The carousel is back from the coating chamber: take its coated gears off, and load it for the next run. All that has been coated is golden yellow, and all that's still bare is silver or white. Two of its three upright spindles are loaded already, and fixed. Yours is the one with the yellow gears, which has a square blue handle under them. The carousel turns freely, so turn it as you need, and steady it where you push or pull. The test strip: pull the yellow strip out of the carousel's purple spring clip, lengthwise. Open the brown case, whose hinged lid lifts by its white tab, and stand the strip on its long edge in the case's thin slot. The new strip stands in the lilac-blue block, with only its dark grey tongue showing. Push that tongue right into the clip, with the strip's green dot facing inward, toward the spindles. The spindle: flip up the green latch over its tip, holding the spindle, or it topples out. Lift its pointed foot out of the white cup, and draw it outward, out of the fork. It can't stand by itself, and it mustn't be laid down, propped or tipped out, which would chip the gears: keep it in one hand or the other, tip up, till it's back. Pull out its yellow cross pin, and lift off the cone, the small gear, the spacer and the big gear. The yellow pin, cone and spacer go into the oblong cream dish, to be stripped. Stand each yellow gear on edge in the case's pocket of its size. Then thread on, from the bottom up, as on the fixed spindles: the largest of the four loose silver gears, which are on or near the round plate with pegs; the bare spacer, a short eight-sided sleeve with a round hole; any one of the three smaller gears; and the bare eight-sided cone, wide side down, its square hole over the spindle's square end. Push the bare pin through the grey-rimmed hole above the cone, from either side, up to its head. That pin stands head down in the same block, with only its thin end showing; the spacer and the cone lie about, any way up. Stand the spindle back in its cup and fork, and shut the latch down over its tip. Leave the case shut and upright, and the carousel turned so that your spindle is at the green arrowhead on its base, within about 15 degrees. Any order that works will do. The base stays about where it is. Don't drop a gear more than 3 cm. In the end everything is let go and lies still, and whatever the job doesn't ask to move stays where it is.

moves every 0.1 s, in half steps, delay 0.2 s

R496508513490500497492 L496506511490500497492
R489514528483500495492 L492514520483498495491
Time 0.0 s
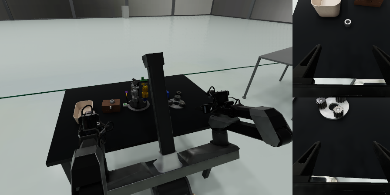C532 R589643449471549582595502532094 L431643399472549583595506529094

R483530547473498492479 L486526533475498494475
R482540559470500489483 L483534543471498493479
R480542544473496492491 L485534535475498494490
R484544545476500490500 L485534527478498495485
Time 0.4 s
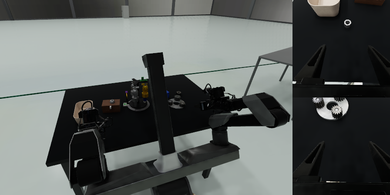C532 R587645456473557578595502532074 L430644405473556579596505529072

R482538557479500494500 L485528529483498495485
R480538559477498493500 L487524529485498495492
R481534561480494492500 L485530541481498494500
R474526563483486493500 L485532556479500494500
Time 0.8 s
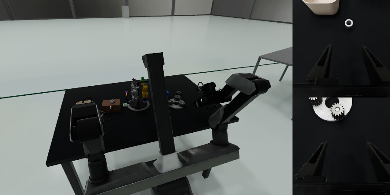C532 R584650466475568569595503532069 L427648412475565572596505529053

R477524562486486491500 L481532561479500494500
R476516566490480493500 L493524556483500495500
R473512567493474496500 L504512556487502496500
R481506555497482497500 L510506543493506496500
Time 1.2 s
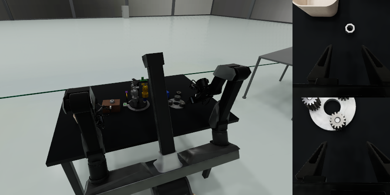C532 R579654478471575560591501541069 L424653422477573564596505529052

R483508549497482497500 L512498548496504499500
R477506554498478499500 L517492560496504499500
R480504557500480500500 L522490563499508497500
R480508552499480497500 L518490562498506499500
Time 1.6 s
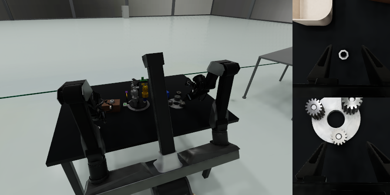C532 R574654488464576554583500556069 L426653432480576562596505526052

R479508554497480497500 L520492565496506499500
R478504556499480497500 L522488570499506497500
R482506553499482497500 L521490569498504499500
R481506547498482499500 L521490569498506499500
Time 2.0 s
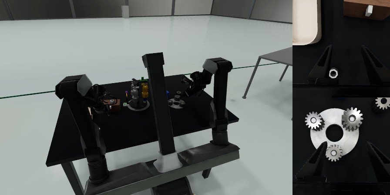C532 R570654498457577548574499568069 L430650445484576563597503522052

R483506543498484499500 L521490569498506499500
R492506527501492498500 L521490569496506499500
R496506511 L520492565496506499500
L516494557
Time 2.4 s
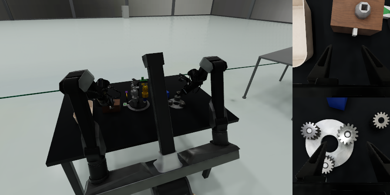C532 R566654507453577542566499576069 L435647459487577563598502518052

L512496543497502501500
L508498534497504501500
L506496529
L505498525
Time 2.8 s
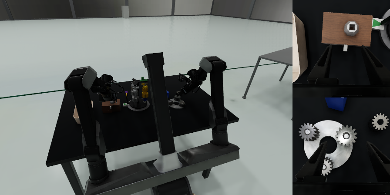C532 R566655507453577542565499576069 L438645469489577562599501516052

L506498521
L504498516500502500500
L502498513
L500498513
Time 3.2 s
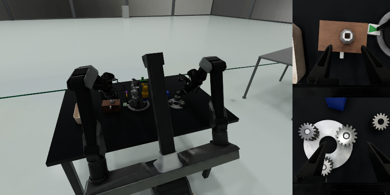C532 R566655507453577542565499576069 L439645474490577563599501515052

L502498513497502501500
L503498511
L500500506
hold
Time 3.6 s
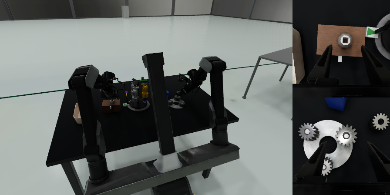C532 R566655507453577542565499576069 L440644476491577563599501514052

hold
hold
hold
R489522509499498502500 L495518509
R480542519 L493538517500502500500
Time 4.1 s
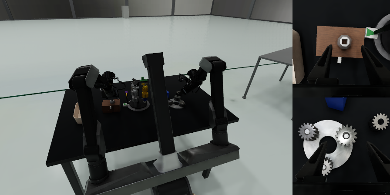C532 R566655507453577542565499576069 L440644477491578562599501513052

R478560516 L492554520500504500500
R479566512 L490562518
R488544505496500499470 L493542508496502501470
R495524496496498499470 L497522501496502501470
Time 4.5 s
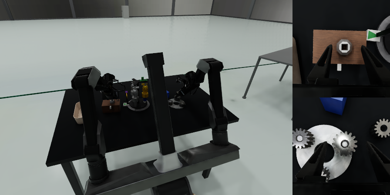C532 R563661512452576543564497577069 L440650481493577564599500511052

R499506496497500501484 L498506499500500500484
R499500497499500502490 L496500499500498500490
R499498497500500500490 L496500499500498500490
R499500497500500500490 L498500499500500500489
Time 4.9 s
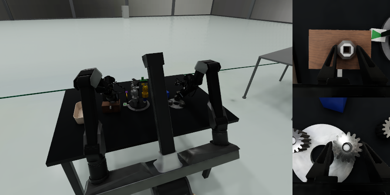C532 R562666512452577542564498577051 L440654481493578563600501510034

hold
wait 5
R496480505 L502466494
R495460511 L508434488
R496450511 L522440469506502500490
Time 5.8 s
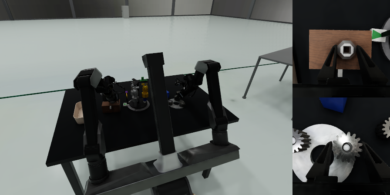C532 R562666512452577542564498577051 L440654481493578562600501510034

R496440513508498502490 L535462454509504499490
R496436513510498503490 L542490433501506498490
R496450511509500505490 L526494456
R486448504507498504490 L523504459502504501490
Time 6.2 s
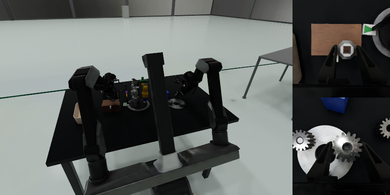C532 R562661511453580538564501577051 L444647474494578563600501508034

R476442495506496502490 L525516451504504501490
R471430493508494502490 L533530435
R479444502510496503490 L520518456
R469462491510494503490 L517524465
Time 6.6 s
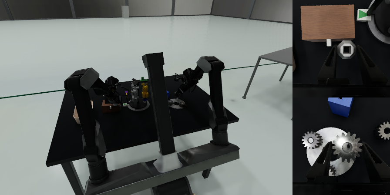C532 R560655509453580537563501578051 L449649464495578563600501505034

R454478473508490502490 L516538461
R441480461505486504490 L519556445496502499490
R461478477505492504490 L514542460
R459476477506492506490 L510536476
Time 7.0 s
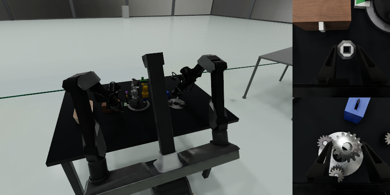C532 R553651504451580535558500581051 L452655456496577564600501505034

R451478470507490504490 L508538481
R439478460505486506490 L508546475
R438478462505486504490 L506544481
R438480462505486504490 L503536490497502501490
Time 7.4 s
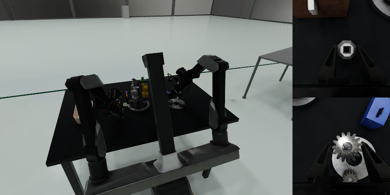C532 R544650496448579532552500585051 L454662452497577564600500505034

R439482460503488505490 L499534496
R439484460503488505490 L499522497497502501516
R437484462503486505490 L499512496497500501516
R436482463503488505490 L501504498499500502511
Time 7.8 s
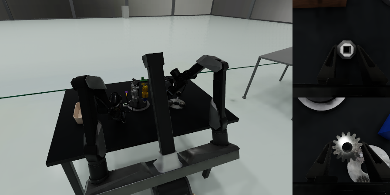C532 R532649487446579527544499590051 L454668450497577563600500504036

R435484465503488505490
R434488463503488505490
R434490463503488505490
R434496463503488505490
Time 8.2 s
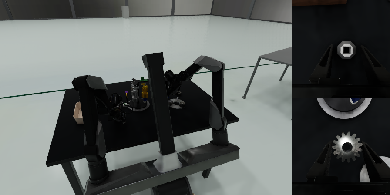C532 R521648478443579522535499594051 L454669450497578563600500504048

R434498463503488505490
R435502461501488504490
R435504461501488504490 L500482494
R434504463501490504490 L500462485
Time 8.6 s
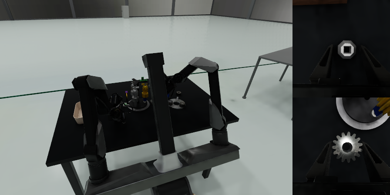C532 R510650469442579517526498597051 L454669450497578563600501504048

R434506463501490504490 L504446487
R433506460501488504490 L496446501509498497482
R433508458501488504490 L487452509511498497482
R435508459501488504490 L483458507509496499490
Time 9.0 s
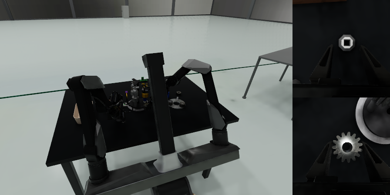C532 R499652460440579511517499598051 L454664447496579562600502503044

R433508458501488504490 L470460524513494500500
R433506460501488504490 L456462541517494499500
R433506458501488504490 L450466545519492500500
R433508458501488503490 L451470543516492501500
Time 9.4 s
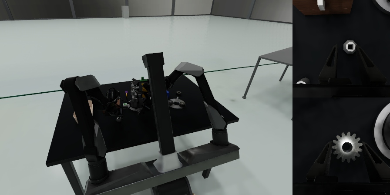C532 R488656451439579506509499600051 L450658449496575566600502505031

R434510457499488502490 L454474540515492500500
R437508460499488504490 L457476537515492500500
R456526474501492504490 L475486521508496500500
R471540487499496504490 L489494507
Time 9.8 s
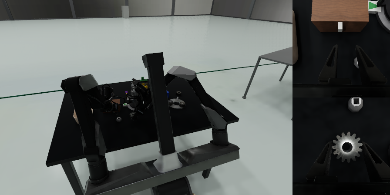C532 R477659442440580501500499600051 L441653457493567574600501510031

R487538496 L499498504
R496528501 L501496504
R499516502 L501498503
R499510504500502506490 L499498502
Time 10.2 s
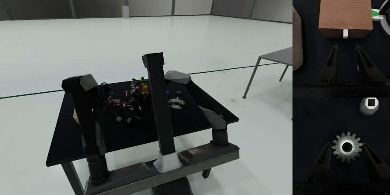C532 R473667438440580498496500600051 L439651459491565575599501511031

R499508504501502504517
R499504502499500502517
R501502504500500500511
R501500504
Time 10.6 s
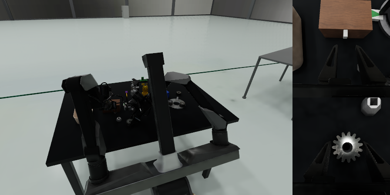C532 R472668438437578499497499600060 L439651459491565575599501511031

R500500506
R501500504
R501500504
R499500504
R499502504
R511474504
R524444505
R518450510
R526456525501506504500
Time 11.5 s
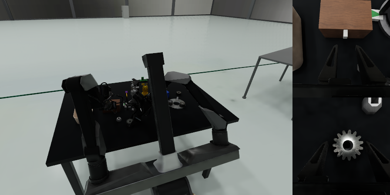C532 R474667437438579498496499600066 L439651459491565575599500511031

R547468538499510502500
R550474541499510502500
R552476549501512503500
R556482551501512503500
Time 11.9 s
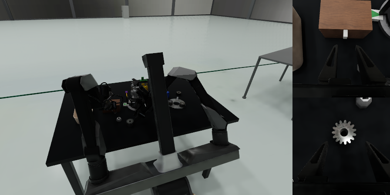C532 R481660440438578499498499600066 L439651459491565575599500511031

R558488549501512503500
R557488551501512504500
R559490552499512502500
R557490551501512503500
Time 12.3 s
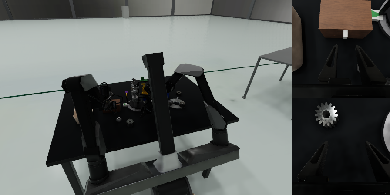C532 R492659449438578504506499600066 L439651459491565575599500511031

R556488549501512503496
R560490550501514503500
R556490549501512503500
R558490549501512503500
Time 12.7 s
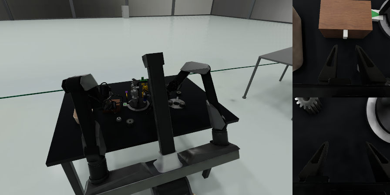C532 R503658458438578509513499599064 L439651459491565575599500511031

R559490552501514503500
R558490549502512501500
R557490547502512501500
R561492548502512501500
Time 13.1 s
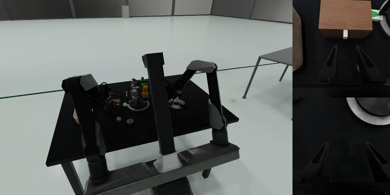C532 R514658467439578514521499598063 L439651459491565575599500511031

R559494545502512501500
R559494545500512500500
R561494546500512500500
R559494547502514501500
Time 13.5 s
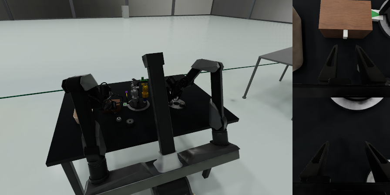C532 R525657475440578518528499596063 L439651459491565575599500511031

R557492547502512501500
R553492544502510501500
R546490541504510501500
R535490536504510501500
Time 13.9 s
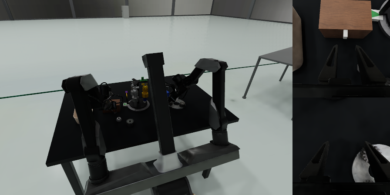C532 R537657483441578522535500594063 L439651459491565575599500511031

R529492530502508501500
R524494524
R521496521502504501500
R516496517
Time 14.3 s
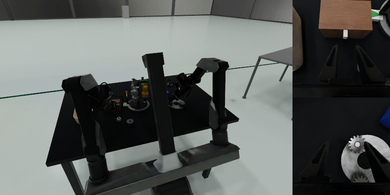C532 R544657489442578526540499592063 L439651459491565575599500511031

R514496515
R514496515502504501500
R514498515
R512498514
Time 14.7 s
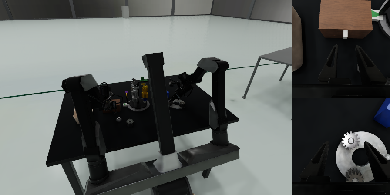C532 R547657491443578527541499591063 L439651459491565575599500511031

R509498511500502500500
R503496509
R501496504
R501496504
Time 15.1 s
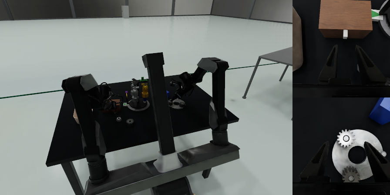C532 R549656493443577528543499590063 L439651459491565575599500511031

R501496504
R501498504
R501498504
R501498504
R501496504
R501496504
R501496504
R501498504
R501498504
R501498504
R501498504
R501496504
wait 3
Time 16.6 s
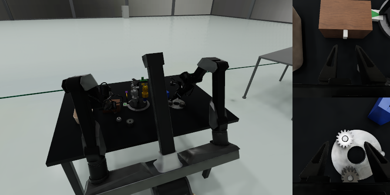C532 R549656493443577528543499590063 L439651459491565575599500511031

R493520502 L497514518
R484542504500504500500 L494528534
R481558500 L493542542
R480566496 L493548542500500500500
R489544496496500499467 L497534524500500500478
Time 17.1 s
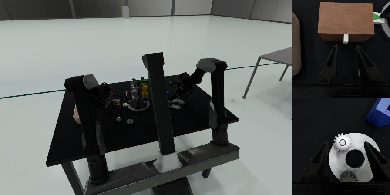C532 R547659495443576531545497589063 L438654463492565576599500511031

R495524494496500499467 L498522506496500501478
R499510496498500499481 L500506500497502501489
R501502498500500500489
R501502498500500500489
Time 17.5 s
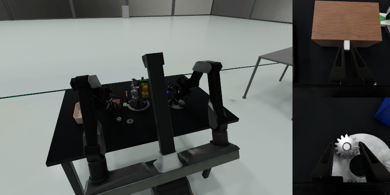C532 R545666495443577529544499590042 L438659468492564576599500510010

R501502498501500498489
hold
hold
hold
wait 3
